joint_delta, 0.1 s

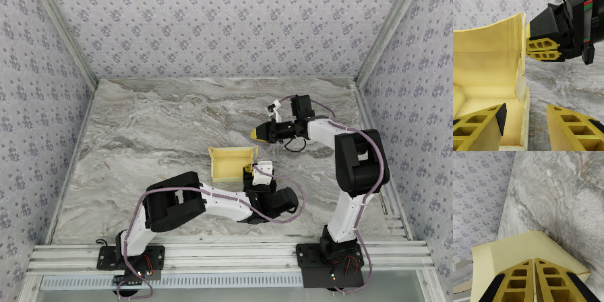R joints 11 107 65 -14 -61 16, 373 -86 118, 10 91 -41, 31 -42 -85, 0. L joints -78 122 73 -2 -72 -48, 262 -89 97, 97 4 -23, 4 -100 -1, 39. Camera -186 15 942, 52 -1 -86, -1 -100 0

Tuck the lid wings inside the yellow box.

R500501503501499503500 L499504499497501498501
